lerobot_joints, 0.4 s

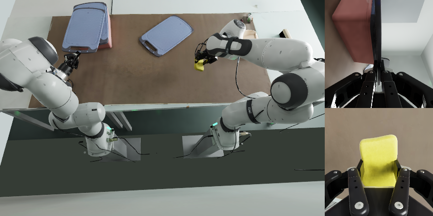R joints 22 -25 -9 -158 24 140 4, 374 -255 103, 5 36 -93, -10 -93 -36, 51. L joints 4 3 35 -158 -110 94 72, 467 526 114, 89 -45 -2, 1 -1 100, 8. Camera -289 23 1041, 36 -2 -93, -4 -100 1
{"right_j1.pos": 22.4, "right_j2.pos": -24.8, "right_j3.pos": -9.1, "right_j4.pos": -157.8, "right_j5.pos": 23.8, "right_j6.pos": 139.8, "right_j7.pos": 3.9, "right_grip.pos": 58, "left_j1.pos": 4.3, "left_j2.pos": 3.2, "left_j3.pos": 35.1, "left_j4.pos": -158.3, "left_j5.pos": -109.5, "left_j6.pos": 94.5, "left_j7.pos": 71.6, "left_grip.pos": 9}

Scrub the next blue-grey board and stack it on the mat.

{"right_j1.pos": 22.4, "right_j2.pos": -24.8, "right_j3.pos": -9.1, "right_j4.pos": -157.8, "right_j5.pos": 23.8, "right_j6.pos": 139.8, "right_j7.pos": 3.9, "right_grip.pos": 13, "left_j1.pos": 4.4, "left_j2.pos": 4.0, "left_j3.pos": 36.1, "left_j4.pos": -157.8, "left_j5.pos": -107.5, "left_j6.pos": 92.3, "left_j7.pos": 70.7, "left_grip.pos": 0}
